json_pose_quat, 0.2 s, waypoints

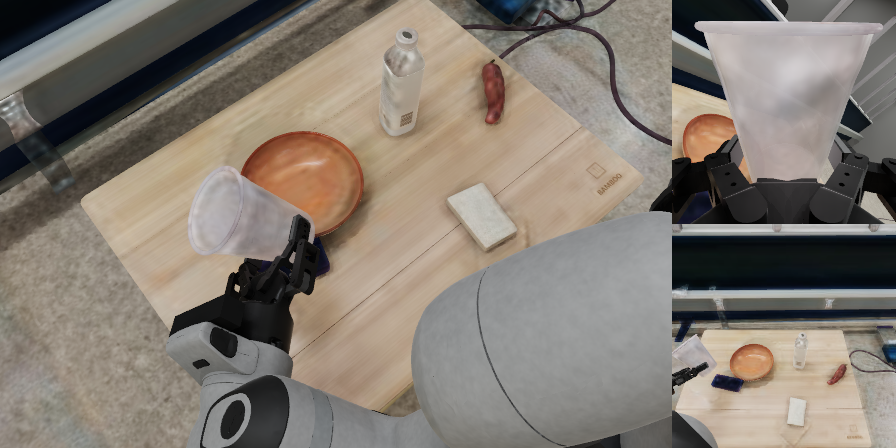R 511 278 247, 68 -71 -15, -45 -57 69, 73. Camera 213 420 890, 37 -29 -89, -64 -77 -2
{"arm": {"position": [0.511, 0.278, 0.247], "rotation": [0.463, 0.757, -0.014, 0.461], "gripper": 0.073}}

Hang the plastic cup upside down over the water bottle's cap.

{"arm": {"position": [0.527, 0.236, 0.287], "rotation": [0.575, 0.714, 0.143, 0.373], "gripper": 0.034}}
